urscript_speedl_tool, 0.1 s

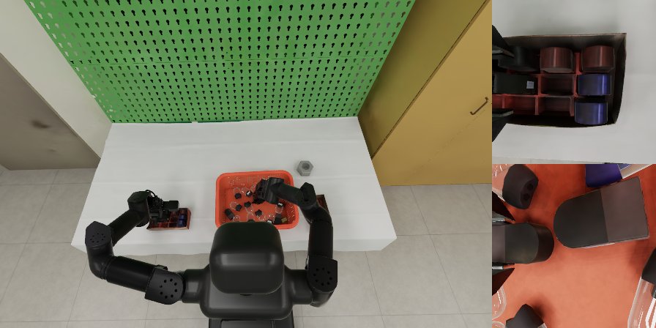R 18 1376 605, -37 93 3, -9 0 -100, 36. L -489 1308 479, 0 100 1, 1 1 -100, 52. Camera 1403, -2 85 53, 100 2 0

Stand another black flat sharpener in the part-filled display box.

speedl(in_tool([0.000, 0.000, 0.000, 0.00, 0.00, 0.00]), a=5) # right
rq_move(255) # right
speedl(in_tool([0.000, 0.000, 0.000, 0.00, 0.00, 0.00]), a=5) # left
rq_move(123) # left
